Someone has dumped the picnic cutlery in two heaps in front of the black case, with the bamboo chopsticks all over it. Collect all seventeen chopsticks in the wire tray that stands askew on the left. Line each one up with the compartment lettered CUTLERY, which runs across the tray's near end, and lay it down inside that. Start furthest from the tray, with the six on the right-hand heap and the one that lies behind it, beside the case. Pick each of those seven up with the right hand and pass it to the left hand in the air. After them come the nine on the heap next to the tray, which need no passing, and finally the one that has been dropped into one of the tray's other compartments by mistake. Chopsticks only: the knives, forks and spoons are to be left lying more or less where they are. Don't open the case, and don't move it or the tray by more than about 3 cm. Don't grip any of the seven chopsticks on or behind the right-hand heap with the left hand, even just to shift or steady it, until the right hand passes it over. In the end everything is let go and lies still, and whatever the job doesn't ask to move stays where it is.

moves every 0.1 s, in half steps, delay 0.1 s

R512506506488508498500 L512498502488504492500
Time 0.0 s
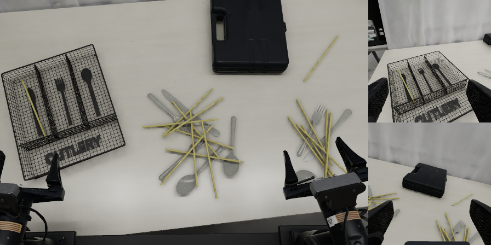C569 R568664297485520597596479519100 L426667292498522597600510500100

R524510509474516499500 L526496505475508483500
R533512513466522499500 L538494507465512477500
R537514515462524499500 L546492508461514473500
R535516515462524501500 L552492512461514473500
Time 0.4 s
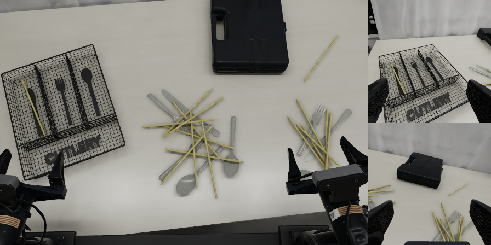C569 R572666298493533594597480514100 L429666292504534594600501495100

R535518515460524501500 L554494512461514473500
R534518513460524503500 L559494514459514474500
R536520513460524505500 L561494516459514474500
R536522513460524507500 L567494518459514474500
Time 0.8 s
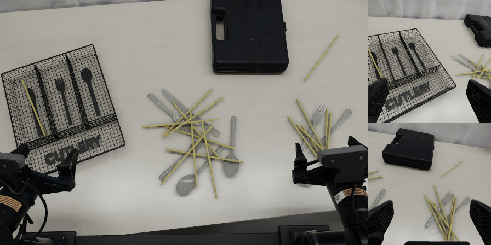C569 R577668300504553585598482506100 L438665294517552583598486488100

R536524513462524509500 L571494517461516473500
R534526513462522509500 L575494519461518473500
R534526513462522511500 L577494519461518475500
R536528513462522513500 L583494521461518475500
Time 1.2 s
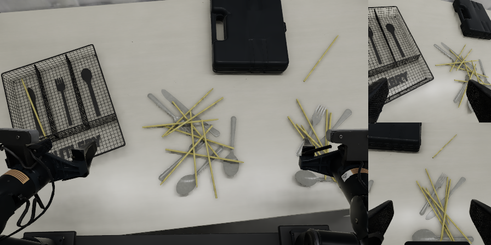C569 R583672302512570570599487495100 L448664298532566568594469486100

R536530511462520513500 L585494521461518473500
R532530509465518515500 L581496519465518475500
R528528507468516513500 L573496517469516477500
R524524505474514511500 L563496514475514483500
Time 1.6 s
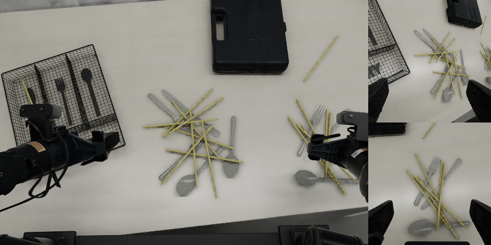C569 R589677304514584553599492486100 L460664302546573551588454486100

R516516503484510509500 L542496508484510489500
R512512502486510509500 L536498505486508491500
R512512502488508508500 L534498505488508490500
R512512502488508506500 L534498505488508490500
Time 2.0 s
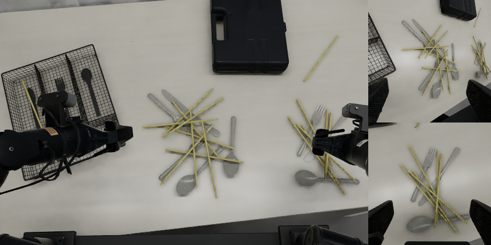C569 R592679304513589544598495481100 L466664304552575541584448487100

R510512502490506506500 L530498505490508492500
R508510502490506506500 L528498503490506492500
R508510502490506506500 L526496503490506492500
R508508502490506506500 L526496503490506492500
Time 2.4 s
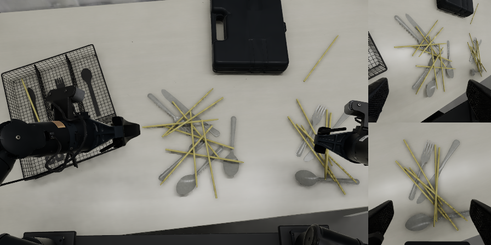C569 R593682304511592538598497478100 L470664305556575536582444488100

R508508502492506506500 L524496503492506492500
R506506500494504504500 L520498501494506494500
R504504500 L514498499496506496500
L510496498
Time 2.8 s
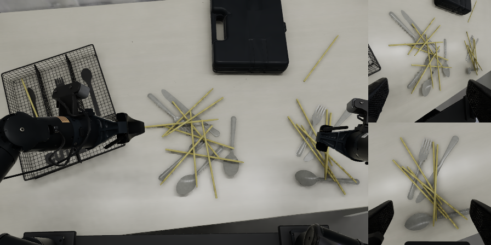C569 R594683305510593535597498476100 L472664305558575533581442489100

L510496498
L508496498
L508496500
L508498498
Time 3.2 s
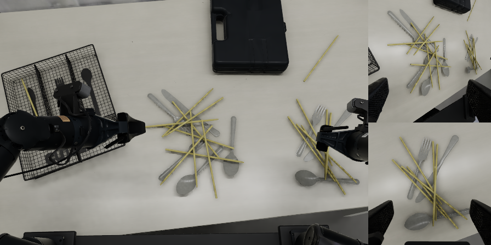C569 R594683305510593534597498476100 L473664305559574532580442489100

L504498500
L502500498
hold
hold
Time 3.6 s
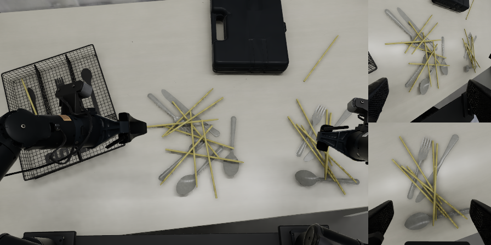C569 R594683305510594534597499476100 L473664305560574531580441488100

hold
R504510504486502505460 L522504507492502494460
R506520506474506509460 L547506514483506487460
R510526508464508511460 L565506520479508481462
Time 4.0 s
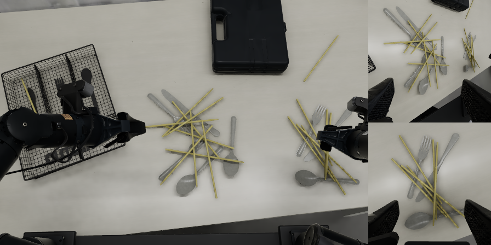C569 R595684305508595530597499476075 L475664306561574529579439489076

R512530506460508511460 L569506521477508479482
R510522502472506505473 L548502512483506485493
R510520500474504503490 L542502510485506487500
R510518500474504503500 L540502510486506489500
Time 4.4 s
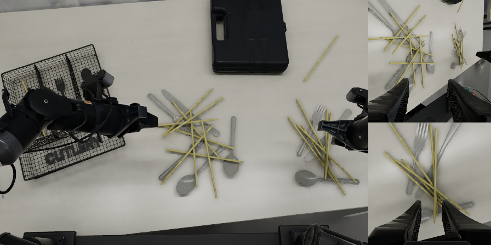C569 R596688307503599512596501471026 L484666310569570518572431494049

R510518500474504503500 L542504510486508489500
R506512496480502503500 L528502507490506490500
R504510496490500500500 L524500503492504492500
R502508496 L522500503492504494500
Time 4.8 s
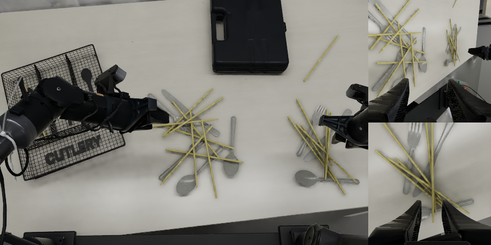C569 R597691308500600501595500469026 L490667311573567511568427497048

R502508496 L522500503492504494500
R502508496 L520500503492504494500
R502510496 L520500503492504494500
R500512494 L520500503492504494500
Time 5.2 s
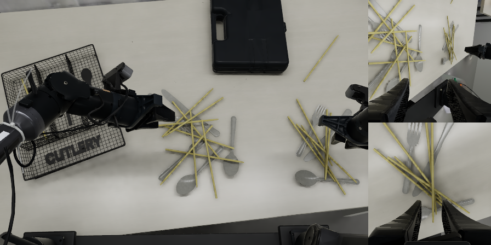C569 R597691308499600500595501469026 L493667313575566507566425499048

R500512496 L518500501492502494500
R502510496 L514498499494502496500
R502508498 L508498498
R502506498 L504498498
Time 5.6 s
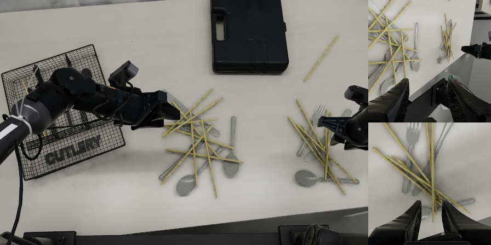C569 R597692307499600499595501469026 L496667313577564504564423500048

R502506498
R502506496
R502504498
hold
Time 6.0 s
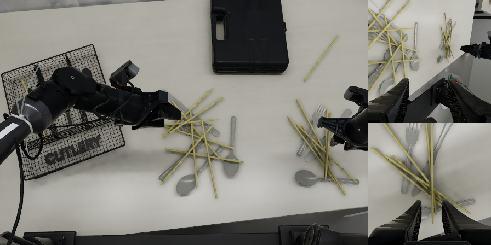C569 R597693307500600499595500469026 L496667313577564503564423500048

hold
hold
hold
R493512484500500500489
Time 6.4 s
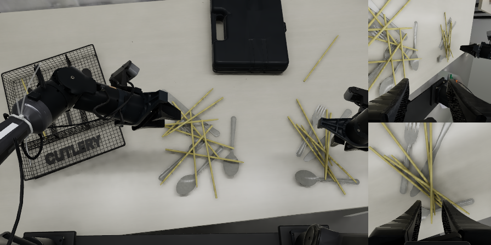C569 R597693307500600499595499469026 L496667313577564503564423501048

R489524470498500500489
R487534460498500500494
R487534460
R491538472
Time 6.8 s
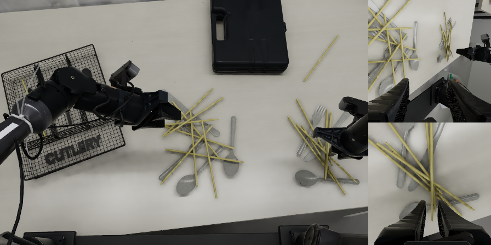C569 R595698301500600496595499469015 L496667313577564503564423501048

R495544482
R500546494
R502548500
R502540502
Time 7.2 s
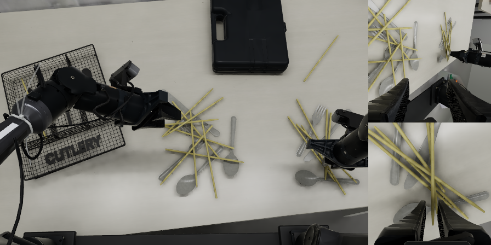C569 R594705298500600497595499469015 L496667313577564503564423501048

R502530502
R500516502
R500508500
hold
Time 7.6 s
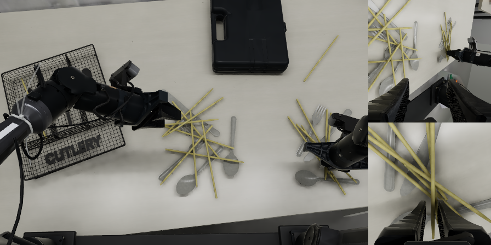C569 R594709298500600498595499469015 L496667313577564503564423501048

hold
hold
hold
R500500500500500500485
R500500500500500500485
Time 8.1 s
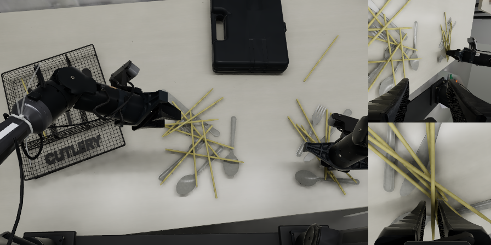C569 R594710298500600498595499469009 L496667313577564503564423501048

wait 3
R500488500
R500476500
R500450500
R502426502
